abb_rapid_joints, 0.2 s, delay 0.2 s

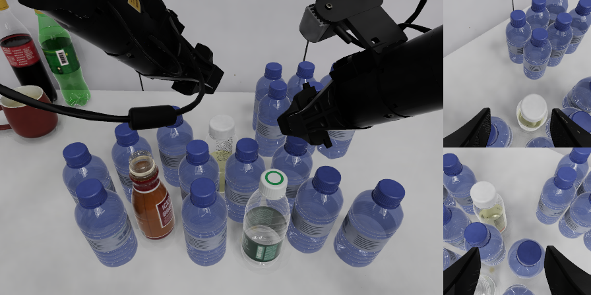R joints 32 79 -54 -1 27 -2, 321 -114 218, 58 37 -73, 53 -85 0, 53. L joints -39 95 -80 1 35 1, 376 23 237, 54 -43 -72, -63 -78 -1, 53. Camera 34 -16 440, 72 0 -70, 1 -100 1
T_ROB_R: MoveAbsJ [32.4,79.2,-54.2,-0.6,27.1,-2.1], vmax, fine, tool0;
T_ROB_R: g_MoveTo 52.5;
T_ROB_L: MoveAbsJ [-39.2,95.3,-79.8,0.8,34.7,1.5], vmax, fine, tool0;
T_ROB_L: g_MoveTo 52.6;

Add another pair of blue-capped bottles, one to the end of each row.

T_ROB_R: MoveAbsJ [36.0,85.5,-61.1,-0.8,28.9,-1.8], vmax, fine, tool0;
T_ROB_R: g_MoveTo 53.0;
T_ROB_L: MoveAbsJ [-35.3,85.3,-67.3,0.6,34.9,1.2], vmax, fine, tool0;
T_ROB_L: g_MoveTo 53.1;
